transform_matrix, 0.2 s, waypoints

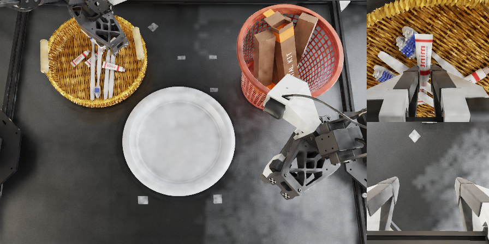R -56 -165 186, -7 36 -93, 70 -65 -30, 57. L 269 184 35, -1 0 -100, -70 -71 0, 10. Camera -155 2 803, 28 -1 -96, 0 -100 1
right matrix: 0.709 0.702 -0.065 -0.056 0.673 -0.646 0.359 -0.165 0.210 -0.299 -0.931 0.186; gripper: 0.057
left matrix: 0.710 -0.705 -0.006 0.269 -0.705 -0.710 0.001 0.184 -0.004 0.004 -1.000 0.035; gripper: 0.010

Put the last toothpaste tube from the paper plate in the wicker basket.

right matrix: 0.714 0.697 -0.067 -0.055 0.668 -0.649 0.364 -0.165 0.211 -0.304 -0.929 0.186; gripper: 0.058
left matrix: 0.712 -0.702 -0.003 0.263 -0.702 -0.712 -0.002 0.183 -0.001 0.003 -1.000 0.070; gripper: 0.028
